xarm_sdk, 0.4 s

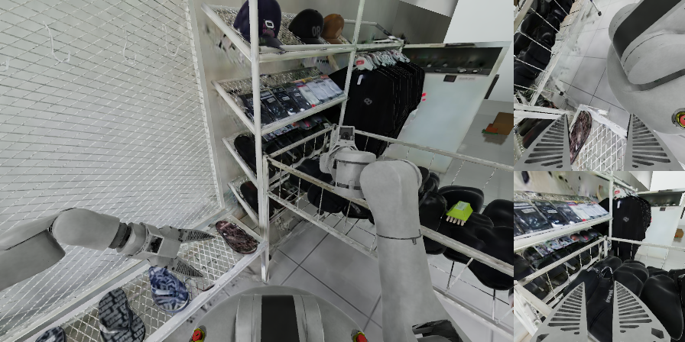R 521 -205 480, 91 -20 -37, -21 -98 0, 47. L 278 218 276, 35 -57 -74, -81 21 -55, 101. Base. Camera -127 24 814, 86 5 -51, 4 -100 -4
right.set_servo_cartesian([521.3, -204.6, 479.7, 179.6, -68.1, -11.7])
right.set_gripper_position(330)
left.set_servo_cartesian([278.1, 217.5, 275.9, -143.3, -23.0, -120.6])
left.set_gripper_position(718)
base.move(0.0, 0.0, 0.0)

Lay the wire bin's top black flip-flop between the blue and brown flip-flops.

right.set_servo_cartesian([521.3, -204.4, 479.9, 179.6, -68.1, -11.6])
right.set_gripper_position(337)
left.set_servo_cartesian([278.4, 217.6, 276.2, -143.2, -23.1, -120.6])
left.set_gripper_position(724)
base.move(-2.8, 2.0, -1.4)
